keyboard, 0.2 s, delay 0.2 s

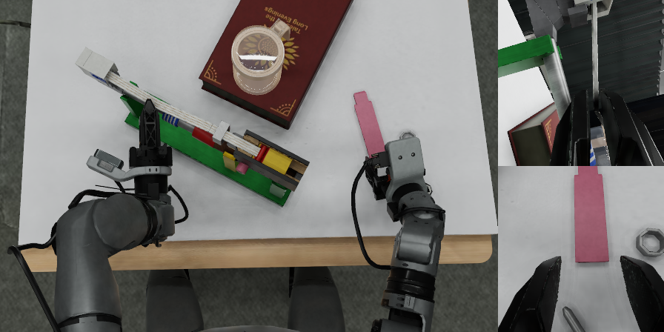R 222 917 183, -17 69 70, 97 1 22, 45. L -151 817 241, -5 -8 100, 24 -97 -7, 9. Camera 952, 0 98 18, 100 0 0

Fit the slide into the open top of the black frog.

R> a1 f3 w3 L> x1
